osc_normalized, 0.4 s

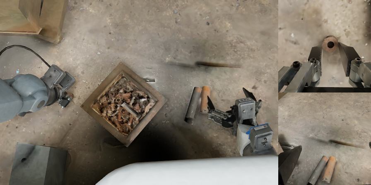R 311 -213 231, 81 13 -57, 16 -99 1, 101. L 373 265 19, 18 -17 -97, -68 -73 0, 24. Camera 106 40 1189, 22 -1 -98, -6 -100 0

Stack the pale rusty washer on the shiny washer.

[0.000, 0.000, 0.000, 0.000, 0.000, 0.000, -1.00, 0.002, 0.003, -0.005, 0.003, 0.002, 0.000, 0.25]
